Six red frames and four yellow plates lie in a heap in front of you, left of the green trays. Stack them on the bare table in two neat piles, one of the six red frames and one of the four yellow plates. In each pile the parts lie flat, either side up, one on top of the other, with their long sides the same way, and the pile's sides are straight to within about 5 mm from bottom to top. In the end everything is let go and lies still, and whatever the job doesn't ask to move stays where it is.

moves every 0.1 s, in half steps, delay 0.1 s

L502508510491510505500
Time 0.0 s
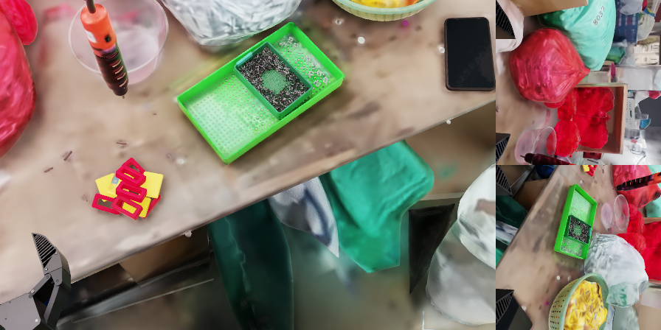C570 R593688337432558545556501583094e644691241 L428687293462526589592497540095e481717185

L505516519483522510500
L504528530471534518489
L505538535463542521489
L502542536462546523484e340416483
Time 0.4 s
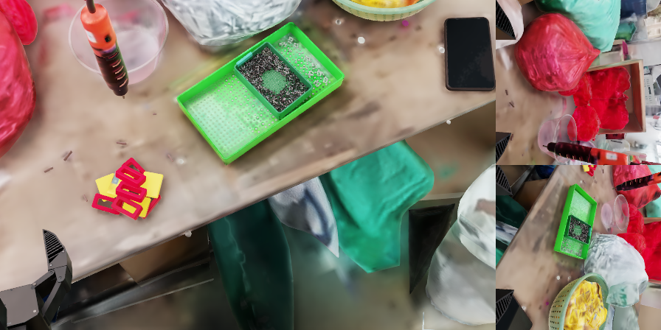C570 R593688337432558545556501583094e644691241 L430692297477538590597510521091e465712184

L500544535461546525489e348398485
L495548531459546524487
L502546531459546524491
L498546530461546525487
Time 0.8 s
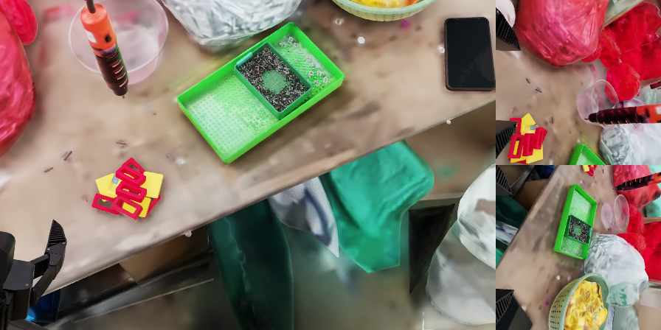C570 R593688337432558545556501583094e644691241 L431702304499560580595526482074e437692183

L499546532461546525490
L495548531461544525487
L500546530461546525491
L496546529461546525488
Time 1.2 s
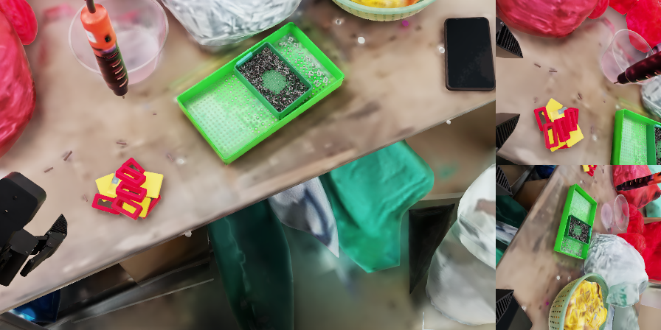C570 R593688337432558545556501583094e644691241 L432712310511581558577530444060e424672195

L499544532461546525492
L498544534461544525495
L498544534461544525500
L497542532462544523500
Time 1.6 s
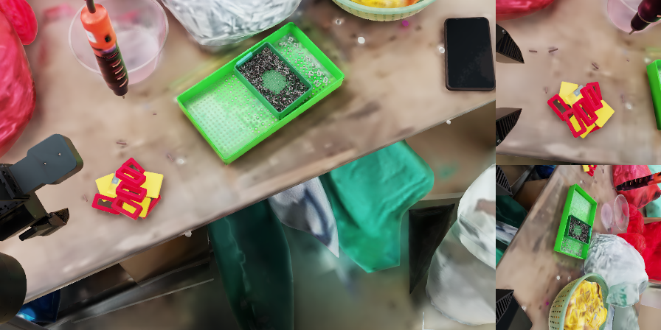C570 R593688337432558545556501583094e644691241 L434721316511595529548520415051e424663214

L495540531465542522500
L493530525471534518500
L494520519476526516500
L492508509487512510500
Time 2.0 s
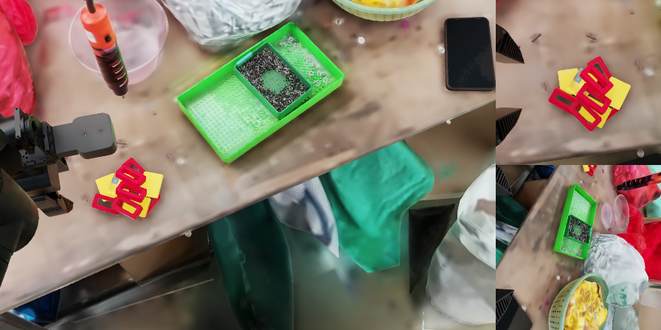C570 R593688337432558545556501583094e644691241 L434729321503600503520503402051e432658232

L496502505
L494500499
hold
hold
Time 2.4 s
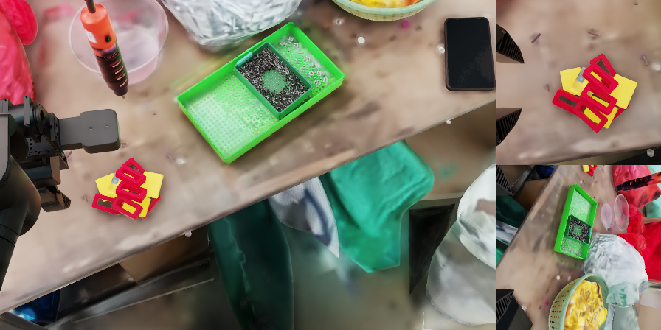C570 R593688337432558545556501583094e644691241 L433729322500600500517500401051e436657237

hold
L515500504498512510500
L534498508495524517500
L561500515491542527492
L568500518489550535492
L579504519488554538488
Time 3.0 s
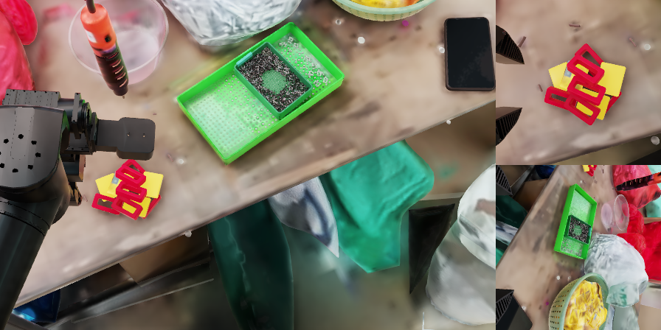C570 R593688337432558545556501583094e644691241 L440729324484599497496496400047e440656241

L575506517490554539492
L572510516489552536494
L567512516489550536500
L551514513492542529500e547488533
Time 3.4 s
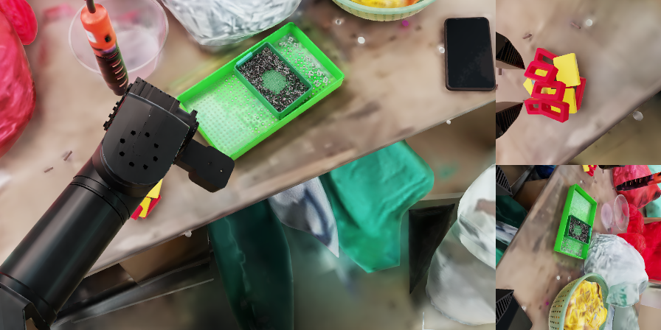C570 R593688337432558545556501583094e644691241 L456731328457590501462483409037e449654250

L535516509492532523500e537490525
L511508505496516514500
L506504502498506504500
hold
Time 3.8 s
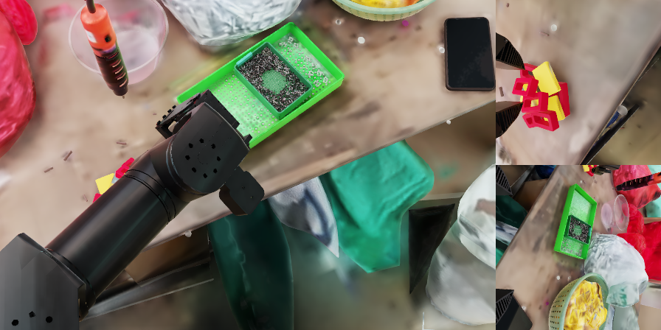C570 R593688337432558545556501583094e644691241 L462733330446584506449473419036e456652254

hold
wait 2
L492512499500498500500
L486524498499498502500
L488526497
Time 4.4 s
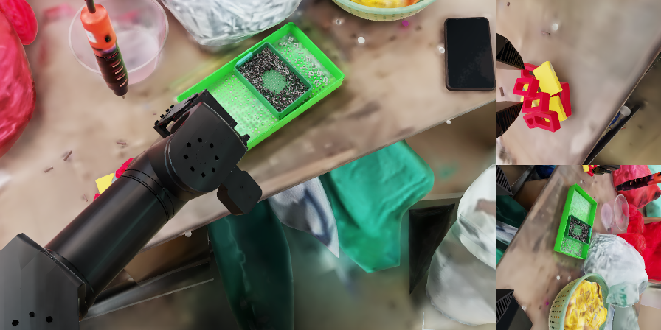C570 R593688337432558545556501583094e644691241 L461734330446584506449473418036e456653254

L494518498
L500508500500500500482
L500504500500500500482
L502504501500500500486
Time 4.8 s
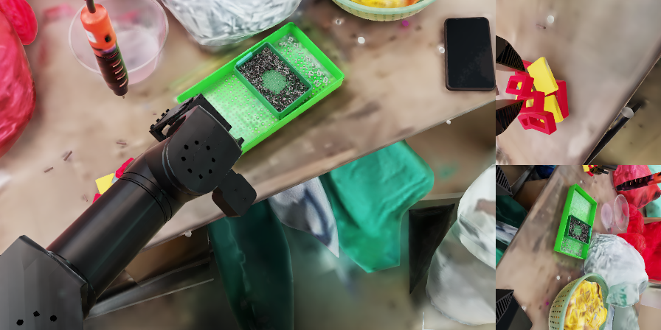C570 R593688337432558545556501583094e644691241 L459736330445584505450472418028e456654254

L503504499500500500495
L503504499500500500495
L503504499500500500495
L503490499500500500505
L503478499
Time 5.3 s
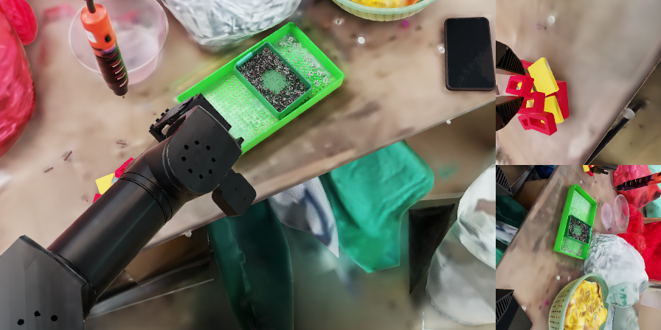C570 R593688337432558545556501583094e644691241 L459736330445583505450472418024e456654254

L476462490508490501500
L448452480517478501500
L422466464528464501500
L412482456534456502500
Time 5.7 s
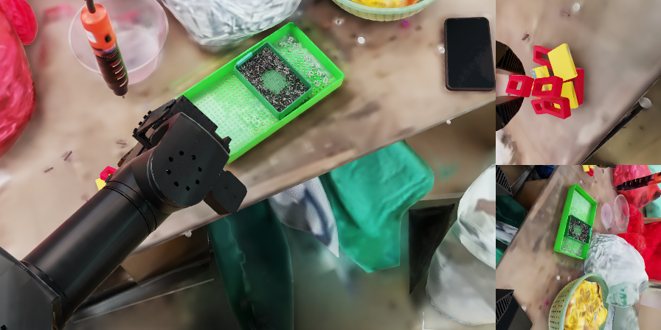C570 R593688337432558545556501583094e644691241 L452730327444583506460480411024e449652250

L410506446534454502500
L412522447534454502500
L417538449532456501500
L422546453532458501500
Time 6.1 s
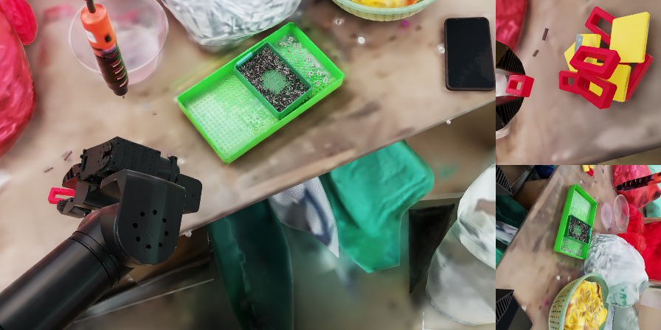C570 R593688337432558545556501583094e644691241 L433731318440579509492505400024e438656239

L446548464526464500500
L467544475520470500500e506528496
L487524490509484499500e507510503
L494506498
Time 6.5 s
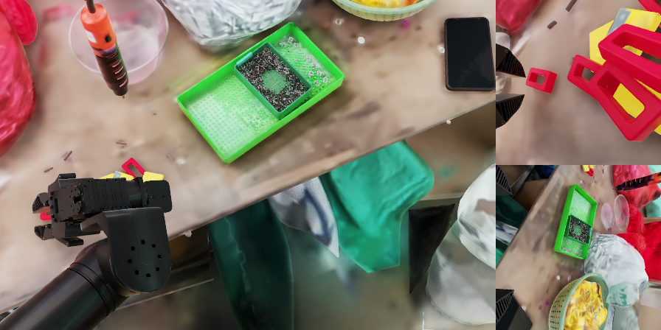C570 R593688337432558545556501583094e644691241 L423739311438578508515522404019e436663235

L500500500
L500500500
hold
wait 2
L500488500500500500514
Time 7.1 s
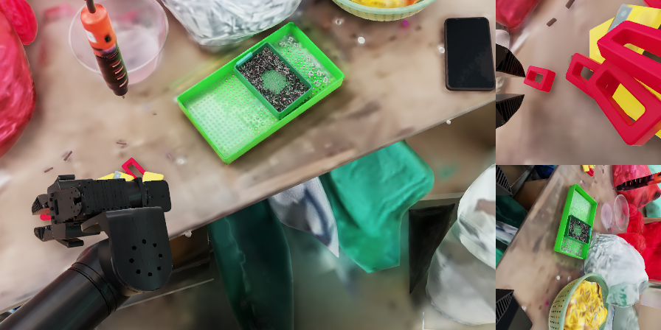C570 R593688337432558545556501583094e644691241 L423740311438578507516522404019e437663235

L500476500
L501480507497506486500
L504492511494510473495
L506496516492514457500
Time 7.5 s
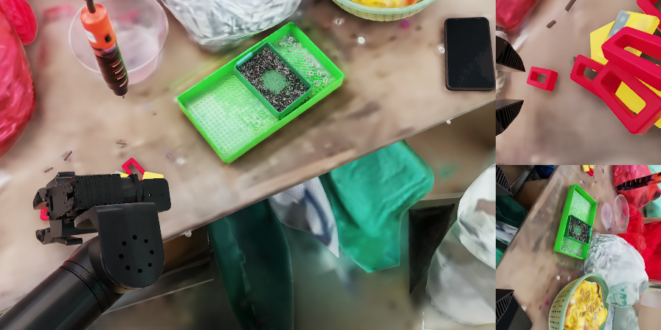C570 R593688337432558545556501583094e644691241 L424738311444582507515518403031e435662234

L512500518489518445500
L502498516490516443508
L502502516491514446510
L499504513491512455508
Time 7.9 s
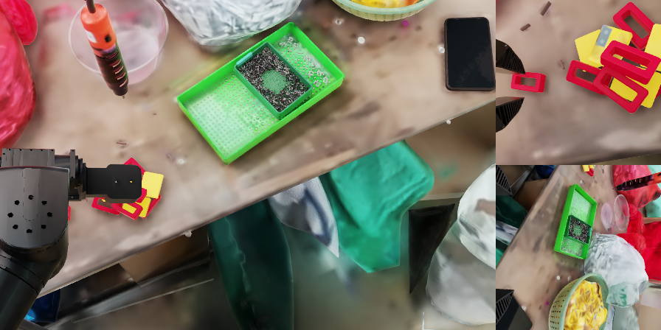C570 R593688337432558545556501583094e644691241 L427739314480598503506505400029e431659229

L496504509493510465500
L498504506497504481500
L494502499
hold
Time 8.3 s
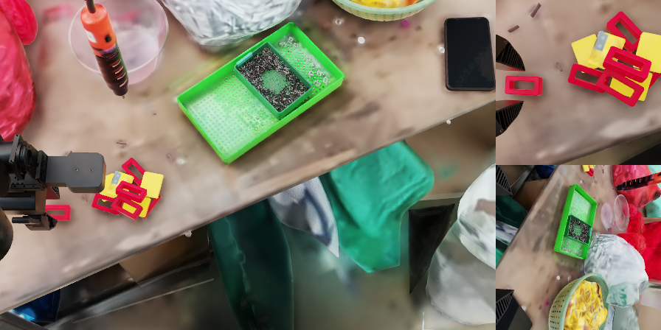C570 R593688337432558545556501583094e644691241 L427739316500600500501500400034e432659231

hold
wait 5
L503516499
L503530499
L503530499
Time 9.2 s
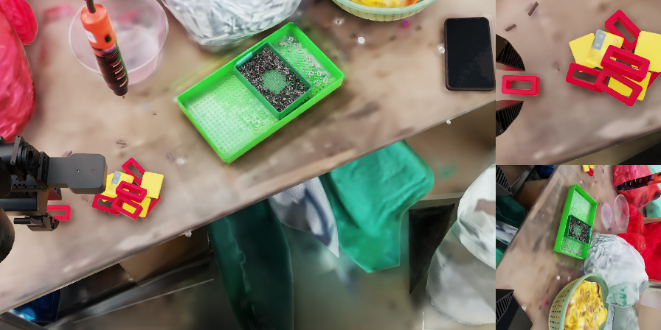C570 R593688337432558545556501583094e644691241 L428741315500600500501500400034e432660231

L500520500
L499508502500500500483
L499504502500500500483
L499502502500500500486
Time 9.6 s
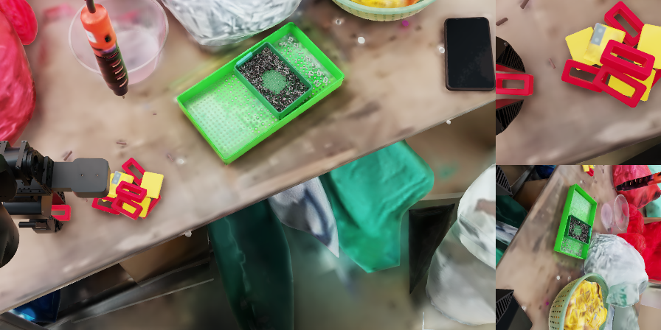C570 R593688337432558545556501583094e644691241 L428744315501600500501500400027e433661232

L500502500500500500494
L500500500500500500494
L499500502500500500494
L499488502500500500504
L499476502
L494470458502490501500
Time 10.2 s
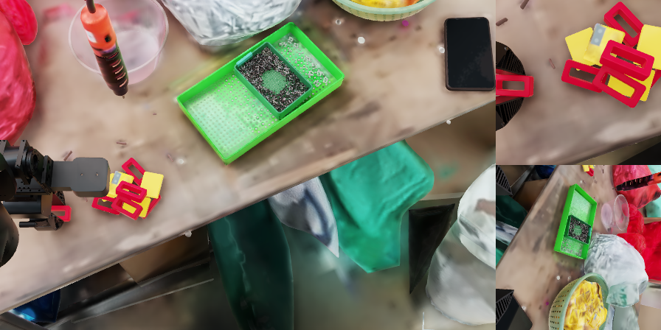C570 R593688337432558545556501583094e644691241 L428743315501600500501500400023e432661230

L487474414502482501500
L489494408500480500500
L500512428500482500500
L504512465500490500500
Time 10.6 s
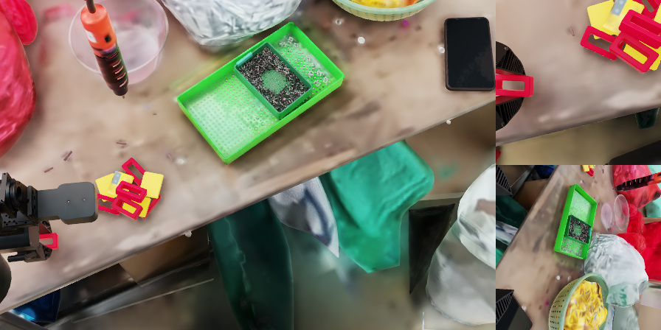C570 R593688337432558545556501583094e644691241 L426741301500600500514500401023e425660217

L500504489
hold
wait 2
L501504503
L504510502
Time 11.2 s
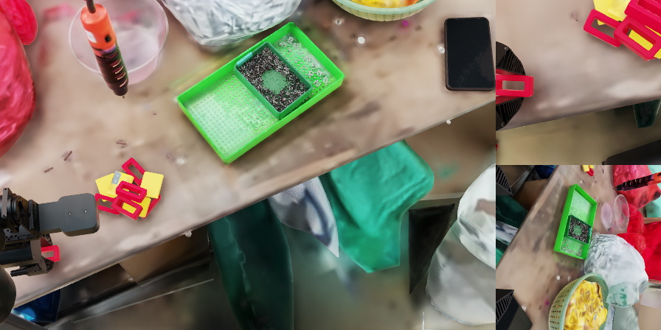C570 R593688337432558545556501583094e644691241 L426742298500600500516500401023e423661214

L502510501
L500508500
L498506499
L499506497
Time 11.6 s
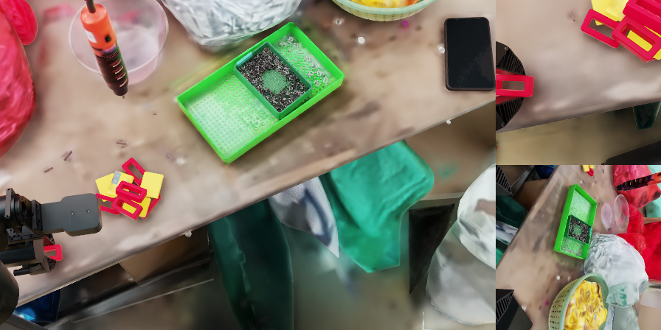C570 R593688337432558545556501583094e644691241 L426743298500600500516500401023e424661214

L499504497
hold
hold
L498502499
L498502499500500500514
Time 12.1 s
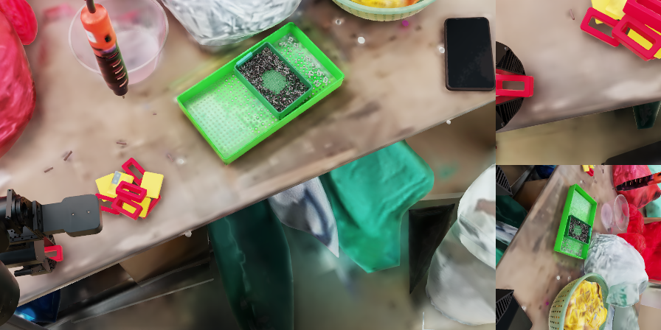C570 R593688337432558545556501583094e644691241 L426744298500600500516500401023e424661214

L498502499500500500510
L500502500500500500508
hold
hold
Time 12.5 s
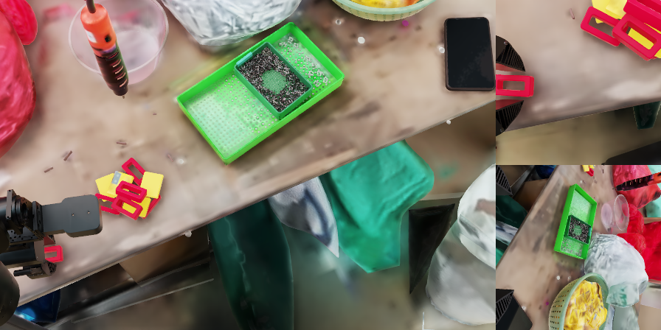C570 R593688337432558545556501583094e644691241 L426744298500600500516500401032e424661214

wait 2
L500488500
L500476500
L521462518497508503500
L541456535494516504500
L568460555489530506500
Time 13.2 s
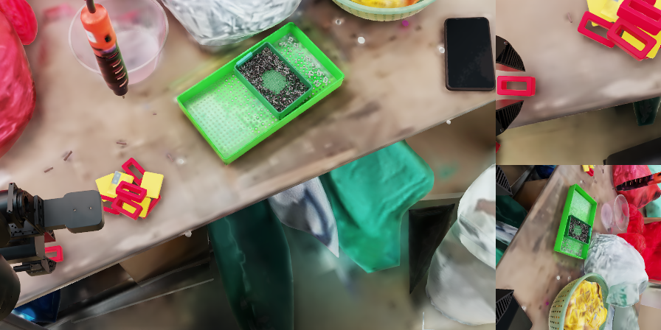C570 R593688337432558545556501583094e644691241 L429740300499600498513498401032e425660217

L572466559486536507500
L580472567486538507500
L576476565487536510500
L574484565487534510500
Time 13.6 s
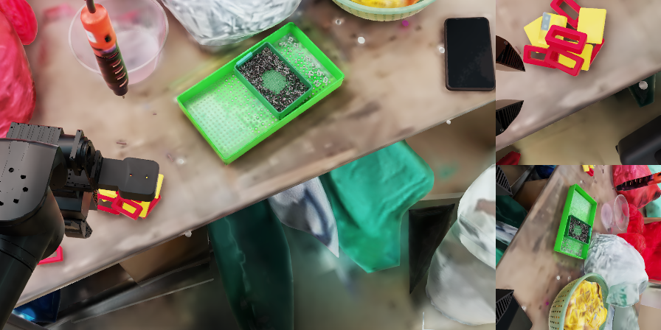C570 R593688337432558545556501583094e644691241 L445734312493599489487489401032e434657234

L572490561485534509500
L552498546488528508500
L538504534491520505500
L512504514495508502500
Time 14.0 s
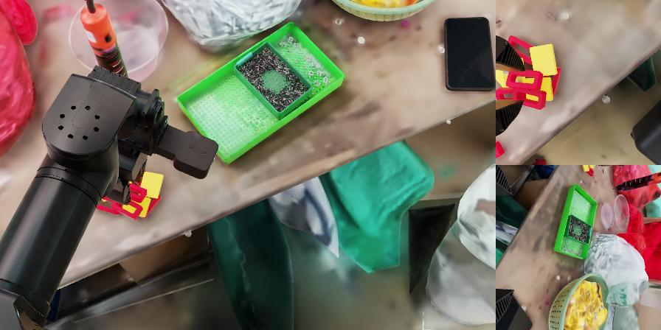C570 R593688337432558545556501583094e644691241 L459733323485597484466479408032e450656250

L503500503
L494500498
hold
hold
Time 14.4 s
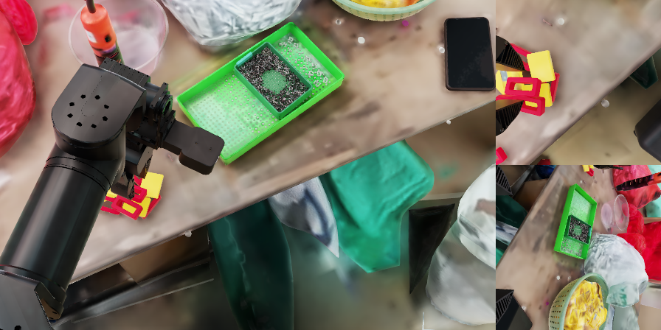C570 R593688337432558545556501583094e644691241 L460733324484597483464478409032e454656253

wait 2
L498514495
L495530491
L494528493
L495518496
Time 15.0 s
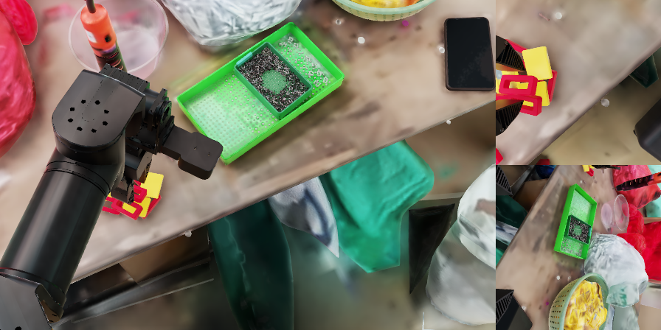C570 R593688337432558545556501583094e644691241 L459736323484597482464477409032e454657252

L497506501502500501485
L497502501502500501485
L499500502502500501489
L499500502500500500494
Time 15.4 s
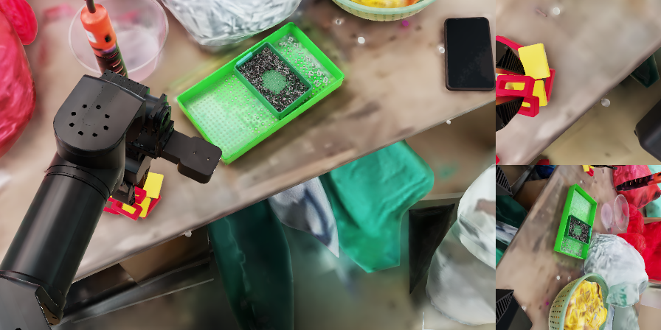C570 R593688337432558545556501583094e644691241 L459738323484597482464477409024e454658252

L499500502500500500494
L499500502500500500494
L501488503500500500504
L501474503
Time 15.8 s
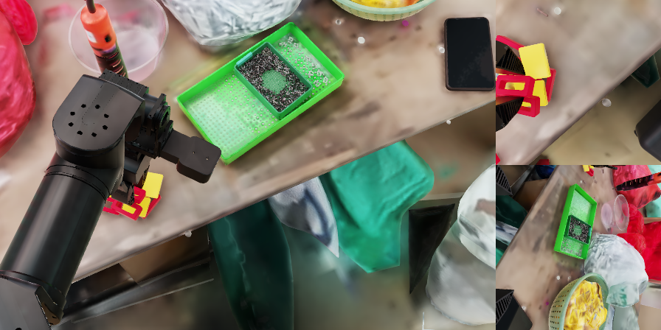C570 R593688337432558545556501583094e644691241 L458738323484597482464477409024e452657251

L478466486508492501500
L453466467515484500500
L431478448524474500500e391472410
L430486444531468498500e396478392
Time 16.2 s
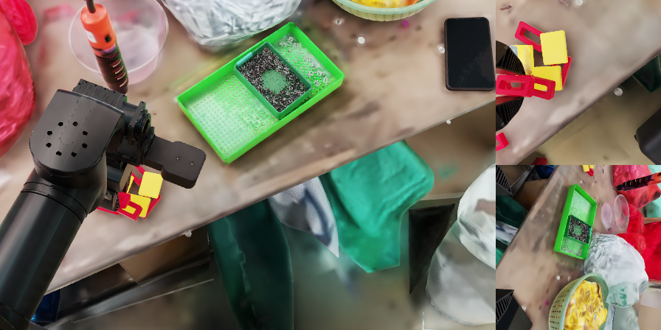C570 R593688337432558545556501583094e644691241 L452733318485598488473484405024e442655243

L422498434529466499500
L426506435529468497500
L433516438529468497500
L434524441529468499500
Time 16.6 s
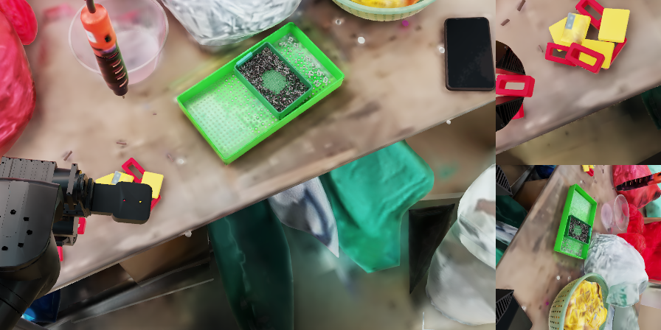C570 R593688337432558545556501583094e644691241 L435733306486599507498507400024e425654221

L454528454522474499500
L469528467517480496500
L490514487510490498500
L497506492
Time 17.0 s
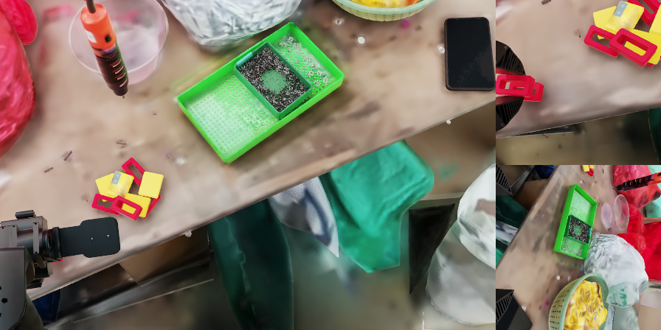C570 R593688337432558545556501583094e644691241 L426738298484597519515522404024e420658206

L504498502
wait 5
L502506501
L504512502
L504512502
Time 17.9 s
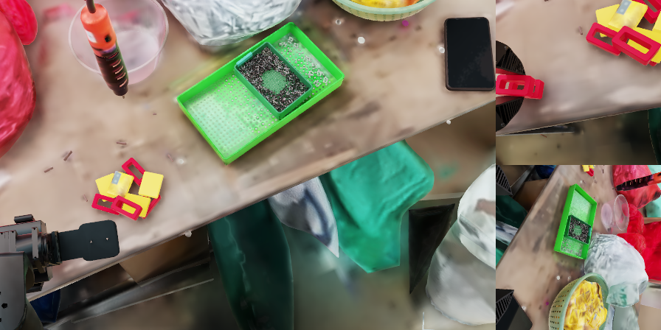C570 R593688337432558545556501583094e644691241 L426738298484597520516523404024e420658204

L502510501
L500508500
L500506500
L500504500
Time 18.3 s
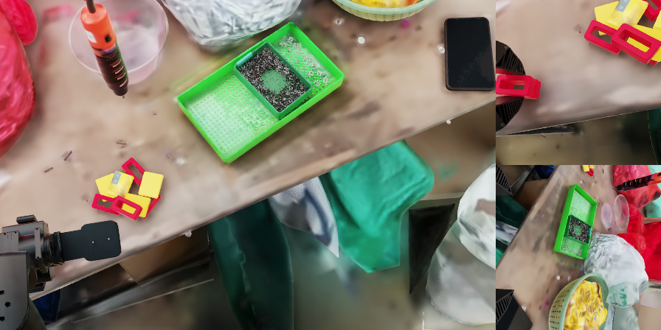C570 R593688337432558545556501583094e644691241 L426740298484597520516523404024e420659205

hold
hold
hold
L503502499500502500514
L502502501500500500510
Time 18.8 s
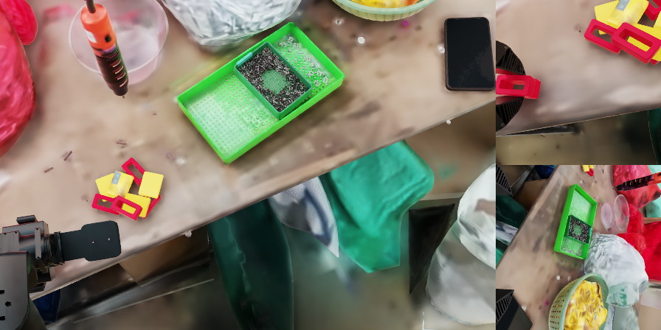C570 R593688337432558545556501583094e644691241 L426740298484597520516523404025e420659205

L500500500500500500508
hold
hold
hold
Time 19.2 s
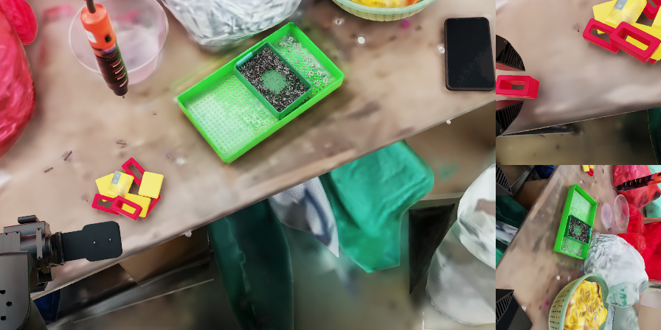C570 R593688337432558545556501583094e644691241 L426740298484597520516523404034e420659205

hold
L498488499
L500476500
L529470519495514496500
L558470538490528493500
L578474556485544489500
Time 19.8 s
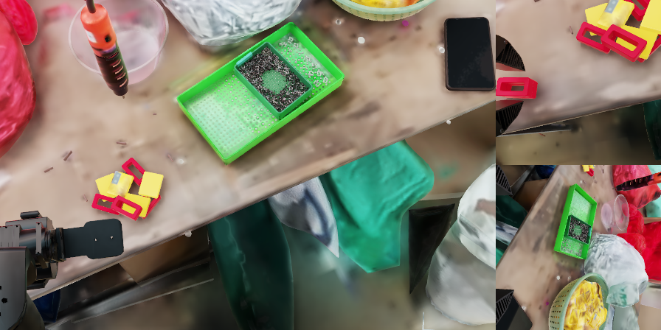C570 R593688337432558545556501583094e644691241 L430737300488598518510519402034e421657208

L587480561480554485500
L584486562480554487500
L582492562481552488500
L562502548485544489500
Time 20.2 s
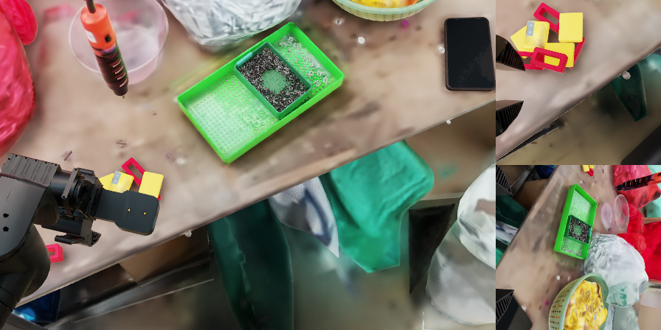C570 R593688337432558545556501583094e644691241 L449734311503600506473506404034e427655225

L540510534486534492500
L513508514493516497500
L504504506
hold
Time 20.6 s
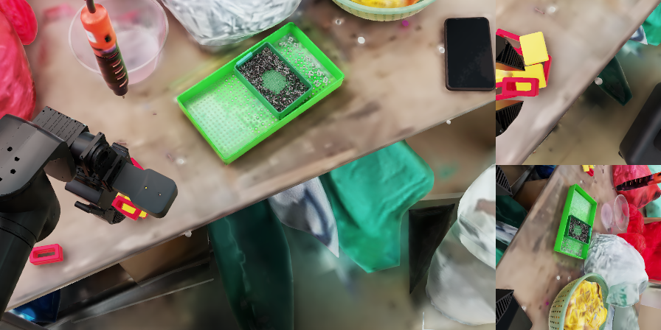C570 R593688337432558545556501583094e644691241 L457735317508600497454501411034e436656237

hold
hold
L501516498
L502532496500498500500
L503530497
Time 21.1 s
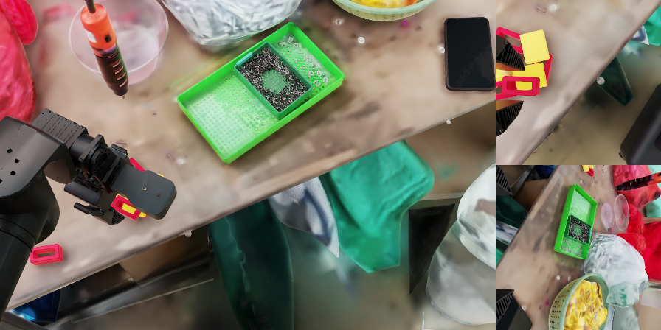C570 R593688337432558545556501583094e644691241 L457737317508600498455502411034e436656237

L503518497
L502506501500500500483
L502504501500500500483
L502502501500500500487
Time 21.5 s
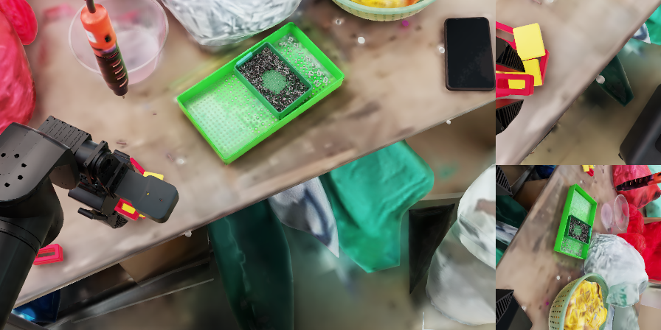C570 R593688337432558545556501583094e644691241 L457740316508600498455501411027e436658237

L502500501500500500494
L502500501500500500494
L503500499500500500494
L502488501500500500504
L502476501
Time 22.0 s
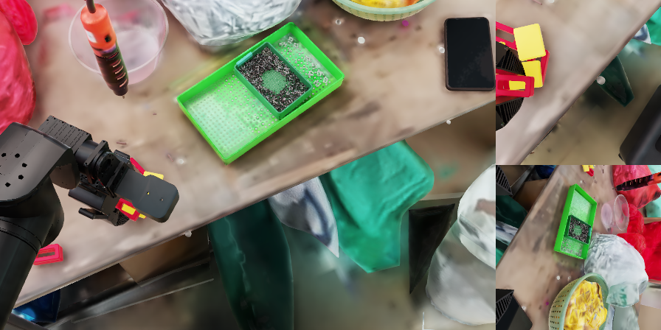C570 R593688337432558545556501583094e644691241 L457740316508600498455501411023e436658237

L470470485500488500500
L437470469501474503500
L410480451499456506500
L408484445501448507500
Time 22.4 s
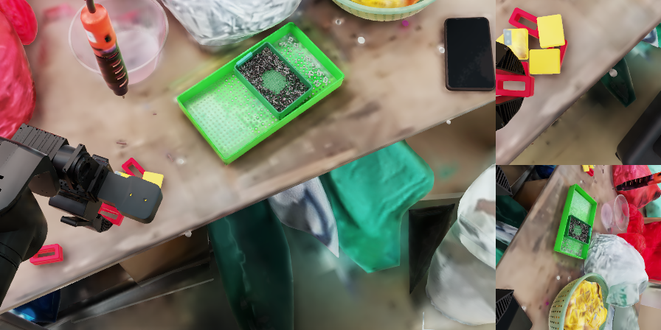C570 R593688337432558545556501583094e644691241 L449736312507600498468501405023e431656231

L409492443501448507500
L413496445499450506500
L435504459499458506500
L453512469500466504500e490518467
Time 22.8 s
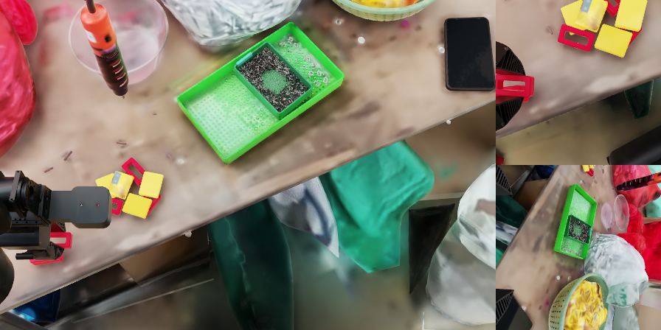C570 R593688337432558545556501583094e644691241 L430735301501600500505500400023e424655217

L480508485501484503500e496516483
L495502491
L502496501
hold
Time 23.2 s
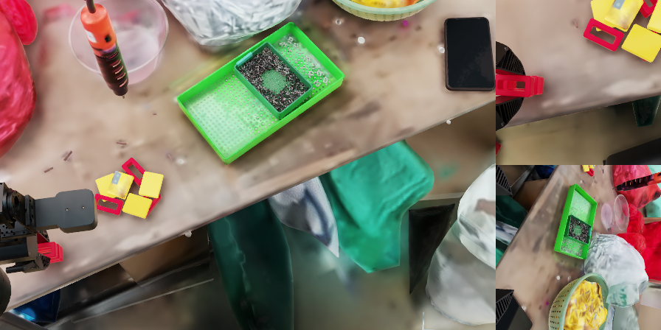C570 R593688337432558545556501583094e644691241 L426737298500600500515500401023e422657214

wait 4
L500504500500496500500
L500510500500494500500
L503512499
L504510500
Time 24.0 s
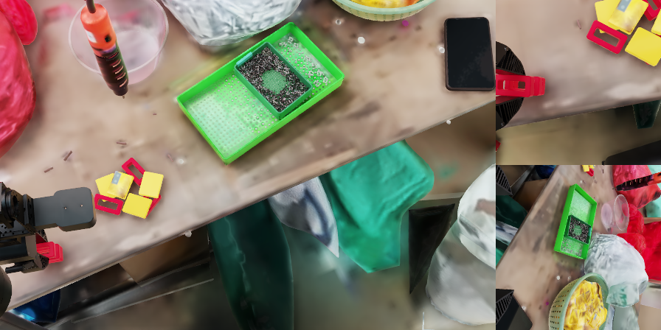C570 R593688337432558545556501583094e644691241 L425737298499600500518500402023e423657214

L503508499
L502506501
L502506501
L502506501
